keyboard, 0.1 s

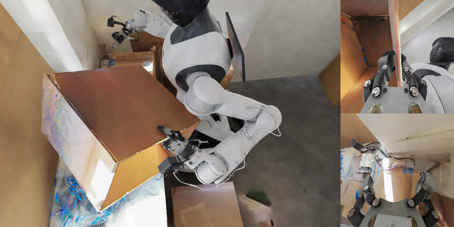R -374 967 1056, -79 53 -31, -17 29 94, 120. L -42 705 319, -79 -33 52, 51 -81 27, 10. Camera 1556, 0 88 48, 100 0 0

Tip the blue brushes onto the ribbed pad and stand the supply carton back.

L> a15 f4 w18 e3 j2 x10
